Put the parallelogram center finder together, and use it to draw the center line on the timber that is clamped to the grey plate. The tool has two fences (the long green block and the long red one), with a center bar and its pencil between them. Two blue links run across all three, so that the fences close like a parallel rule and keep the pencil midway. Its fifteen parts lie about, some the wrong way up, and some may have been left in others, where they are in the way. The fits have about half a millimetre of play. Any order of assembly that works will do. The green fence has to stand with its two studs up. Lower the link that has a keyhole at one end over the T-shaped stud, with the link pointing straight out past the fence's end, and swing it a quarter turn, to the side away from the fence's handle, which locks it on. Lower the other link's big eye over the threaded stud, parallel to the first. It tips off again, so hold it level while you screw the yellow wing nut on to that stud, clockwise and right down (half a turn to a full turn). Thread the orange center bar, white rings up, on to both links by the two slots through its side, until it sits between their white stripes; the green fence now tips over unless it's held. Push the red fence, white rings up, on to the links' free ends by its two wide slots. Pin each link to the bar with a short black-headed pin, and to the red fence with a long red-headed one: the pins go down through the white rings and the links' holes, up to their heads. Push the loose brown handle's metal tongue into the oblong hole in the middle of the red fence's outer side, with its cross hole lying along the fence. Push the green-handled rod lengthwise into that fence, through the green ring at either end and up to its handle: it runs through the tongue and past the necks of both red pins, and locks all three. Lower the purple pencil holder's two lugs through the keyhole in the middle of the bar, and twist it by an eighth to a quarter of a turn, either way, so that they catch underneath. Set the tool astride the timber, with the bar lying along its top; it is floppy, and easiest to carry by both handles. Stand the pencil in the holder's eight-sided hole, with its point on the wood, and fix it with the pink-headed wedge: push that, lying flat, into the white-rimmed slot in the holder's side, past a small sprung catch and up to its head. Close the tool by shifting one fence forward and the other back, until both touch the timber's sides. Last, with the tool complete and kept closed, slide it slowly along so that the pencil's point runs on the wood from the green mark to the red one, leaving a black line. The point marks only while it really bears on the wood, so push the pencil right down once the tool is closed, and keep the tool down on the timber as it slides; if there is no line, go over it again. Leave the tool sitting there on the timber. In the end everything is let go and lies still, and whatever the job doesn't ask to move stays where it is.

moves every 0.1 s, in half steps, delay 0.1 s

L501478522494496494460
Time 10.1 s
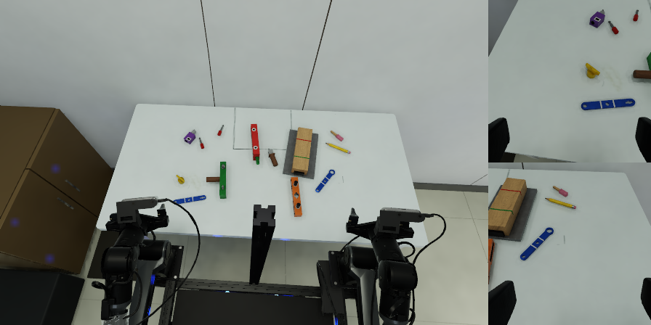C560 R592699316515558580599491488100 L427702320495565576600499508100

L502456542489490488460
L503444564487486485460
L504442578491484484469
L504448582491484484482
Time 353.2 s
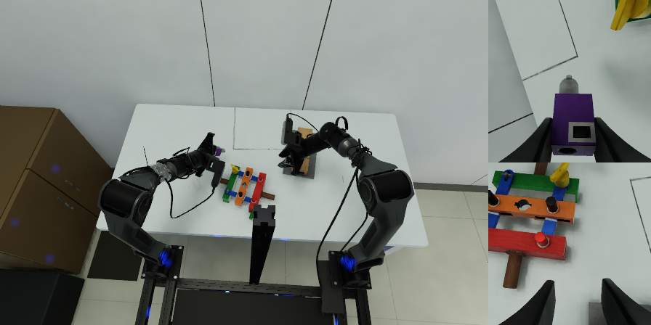C560 R532723373444583508516501599037 L473726386529570565463571440030

L536484464512534533490
L536484464510534534490
L534484466510534534490
L534484466510534534490
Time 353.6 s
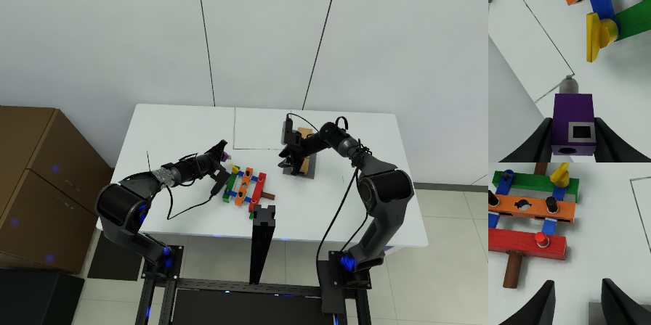C560 R532723373444583508516501599037 L479725380529572563439564454030

L537482470511534529490
L539478472511534529490
L539478472511534529490
L539478472511534529490
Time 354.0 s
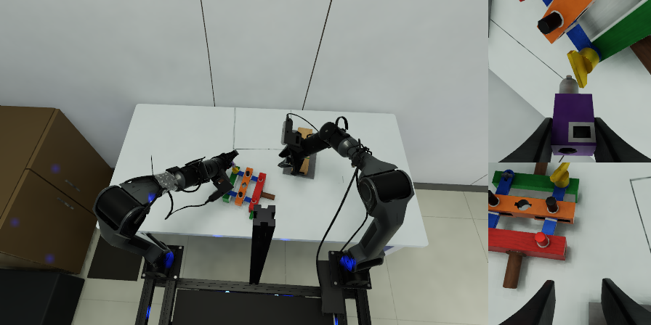C560 R532723373444583508516501599037 L485724373528575560420553472030

L537480474509534528490
L537482474509534528490
L535484474509534530490
L535486474507534530490
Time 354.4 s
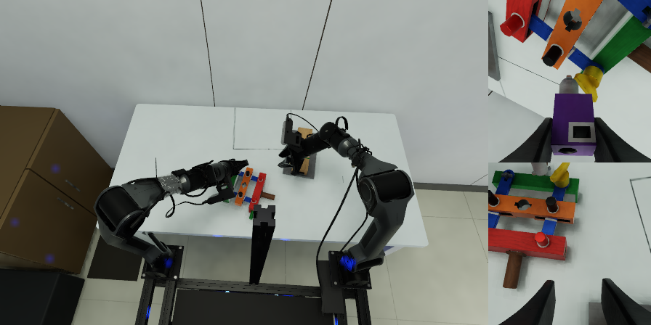C560 R532723373444583508516501599037 L491723367528577557408539492030

L533492476506532532490
L531498476504534532490
L527506479504532534490
L523508481502532534490
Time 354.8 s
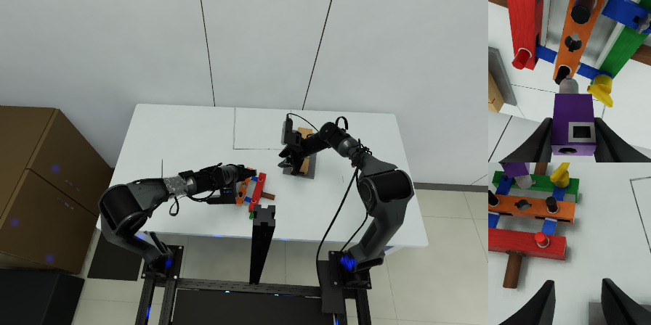C560 R532723373444583508516501599037 L496723362526580554403523512030

L517514487500528534490
L512514493499524530490
L510514498499518526490
L506514500499510516490
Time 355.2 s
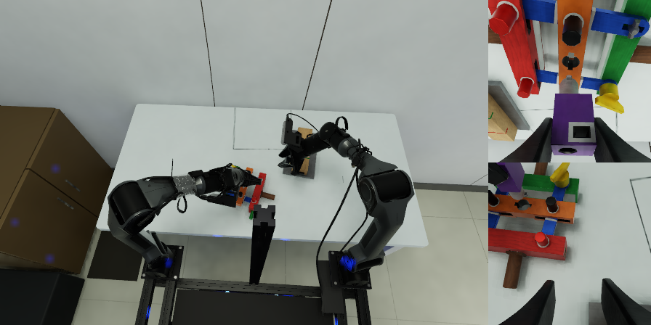C560 R532723373444583508516501599037 L499725360520584550404507527030

L504512502500504508490
L504512504
L504512504
L502510504
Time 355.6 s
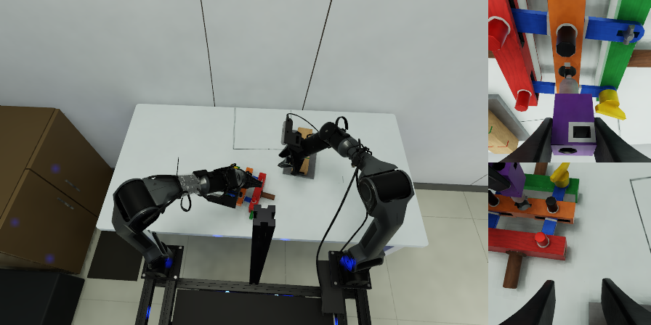C560 R532723373444583508516501599037 L499728360517586548405502530030

L504504504
L504500504
L504498504
L504498504
L506498504
L506498504
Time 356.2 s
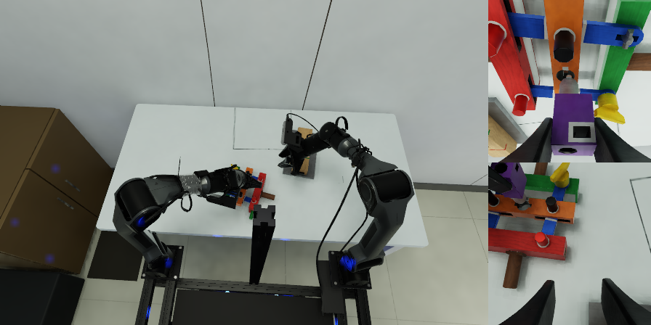C560 R532723373444583508516501599037 L499729360516586548405501530030

L504498502
L504496502
L504496502
L504496502
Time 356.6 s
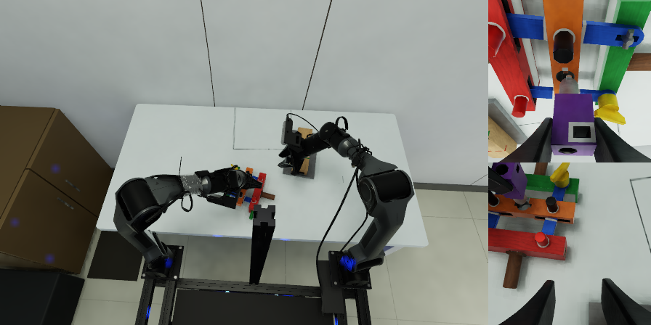C560 R532723373444583508516501599037 L499729360516586549405501530030

L504496502
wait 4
L500504498
L502506496
L502510496
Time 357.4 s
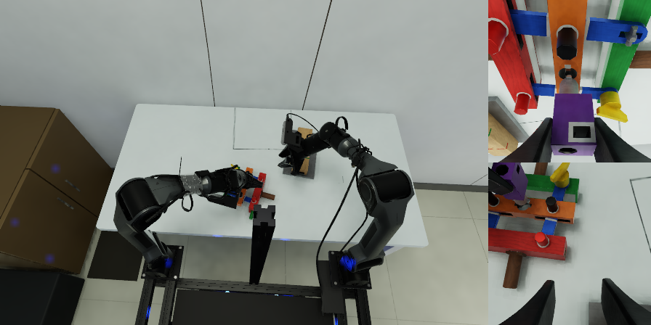C560 R532723373444583508516501599037 L500729360517586549405501530030

L500516498
L498520498
L496522498
L492524496
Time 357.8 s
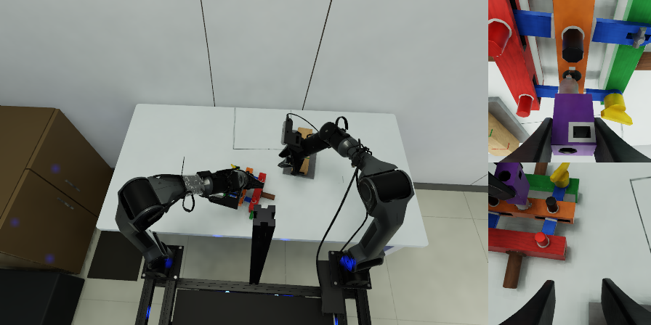C560 R532723373444583508516501599037 L501730360517585549405502530030

L492524496
L490524496
L490530494
L488534493496498504490
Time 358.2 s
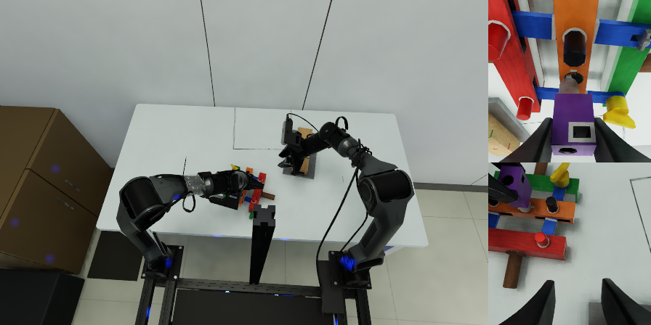C560 R532723373444583508516501599037 L501731360518584551405503530030

L500500500500500500490
L500500500
L498504498
L498504498
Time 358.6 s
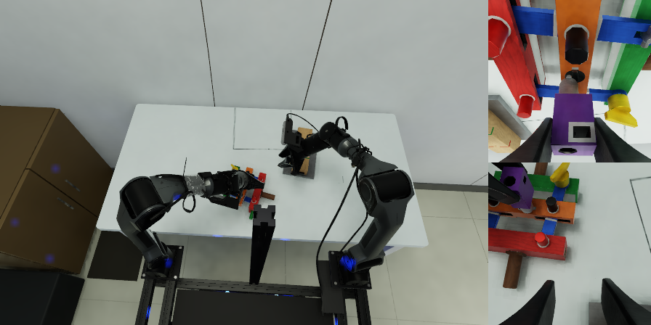C560 R532723373444583508516501599037 L501731361519584551405503531030

L496504498
L496504498
L496500498
L496498498
L492498494496498502490
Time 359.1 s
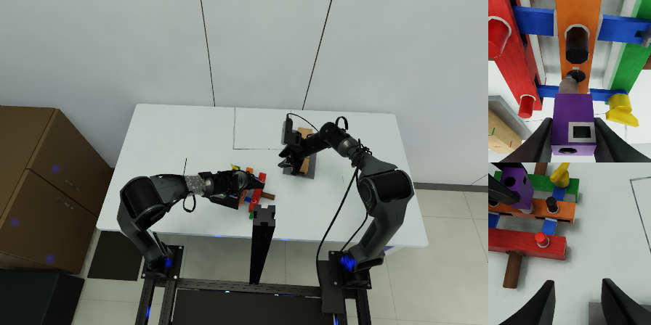C560 R532723373444583508516501599037 L502731361519584551405503531030

L488498493494496504490
L484498491492496506490
L484498493494496506490
L486498495496498504490
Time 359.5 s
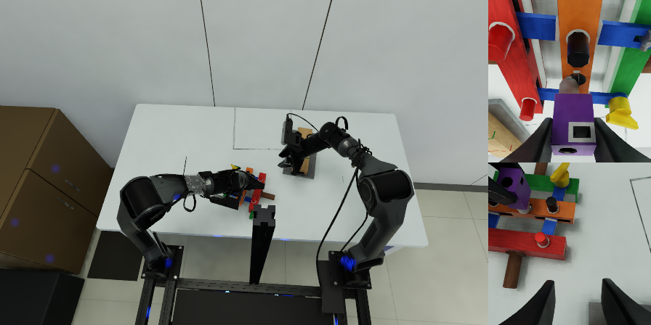C560 R532723373444583508516501599037 L501731360518585549405503531030

L488498499
L488498499
L488498499
L488498501
